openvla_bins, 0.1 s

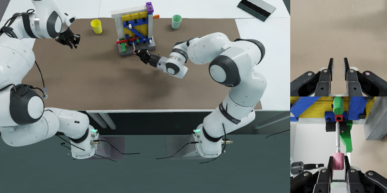R -57 -289 1107, -88 -44 19, 0 40 92, 20. L -425 -299 1002, -1 31 95, 100 -8 4, 22. Camera 1034, 0 -40 -92

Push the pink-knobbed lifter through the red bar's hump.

128 128 127 128 128 128 0 128 128 128 128 128 128 64
